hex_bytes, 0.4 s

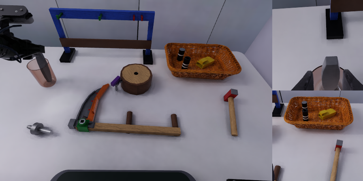R 281 165 129, 1 50 87, 100 -2 0, 100. L -332 287 404, -2 67 75, 100 0 2, 32. Camera 439, 2 76 65, 100 -3 0

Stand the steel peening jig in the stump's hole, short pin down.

8008008008008008000006A68906E27326D09CE7A5
